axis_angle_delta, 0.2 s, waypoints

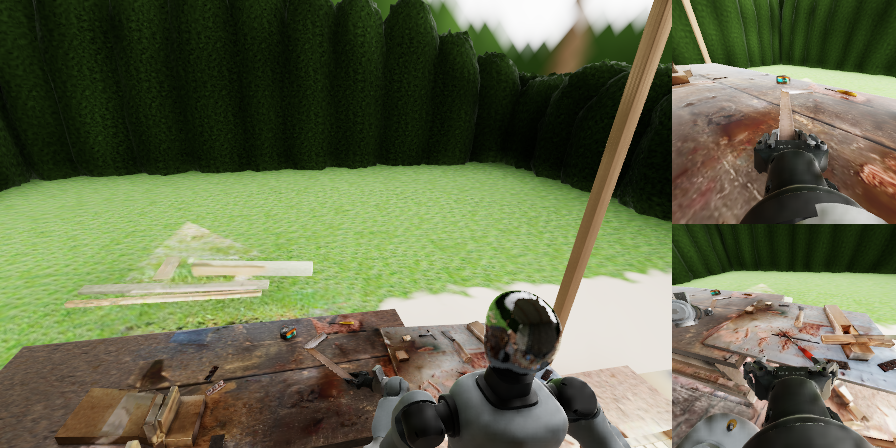R 295 -331 127, 77 24 -59, 28 -96 -3, 102. L 577 304 8, 70 56 -43, 62 -78 -1, 37. Camera -537 530 1299, 91 -14 -39, -15 -99 0

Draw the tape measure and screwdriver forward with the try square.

left position: 1.0 -0.1 0.6; rotation: 0.14 -0.99 0.05 0.9; gripper: 0.0
